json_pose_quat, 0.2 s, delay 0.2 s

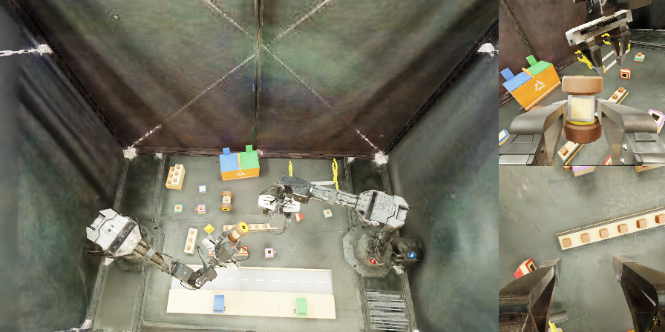R 100 -84 119, -28 7 -96, 13 99 3, 54. L 19 60 169, 78 -56 -27, -62 -75 -24, 32. Camera -224 7 1240, 44 1 -90, 3 -100 0
{"right": {"position": [0.100, -0.084, 0.119], "rotation": [0.142, -0.062, -0.988, -0.024], "gripper": 0.054}, "left": {"position": [0.019, 0.060, 0.169], "rotation": [0.110, 0.722, -0.336, 0.594], "gripper": 0.032}}

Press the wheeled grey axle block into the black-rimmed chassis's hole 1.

{"right": {"position": [0.102, -0.093, 0.094], "rotation": [0.111, 0.021, -0.994, 0.001], "gripper": 0.055}, "left": {"position": [0.016, 0.060, 0.168], "rotation": [0.111, 0.722, -0.339, 0.594], "gripper": 0.000}}
